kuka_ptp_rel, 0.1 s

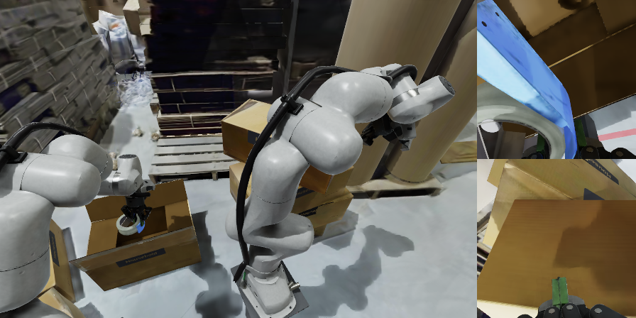R joints -36 -2 -47 -109 29 103 53, 185 -823 831, 48 12 -87, -56 80 -20, 1. L joints -42 28 17 -123 -7 134 9, 448 104 467, -23 16 -96, -48 -88 -4, 27. Camera -319 -70 1403, 69 -31 -65, -41 -91 -1

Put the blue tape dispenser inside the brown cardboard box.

R: GRIP(0.0)
L: PTP_REL {A1 1.34, A2 2.05, A3 -0.57, A4 1.44, A5 -0.98, A6 0.64, A7 1.19}
L: GRIP(0.0)
